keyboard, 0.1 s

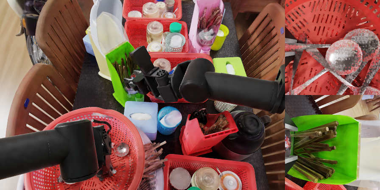R -39 687 451, -53 63 56, 72 -1 69, 43. L -112 748 128, 16 96 -23, -8 25 97, 15. Camera 880, 0 88 48, 100 0 0

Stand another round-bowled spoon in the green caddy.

R> f1 s1 z13 L> a1 r2 s3 x15
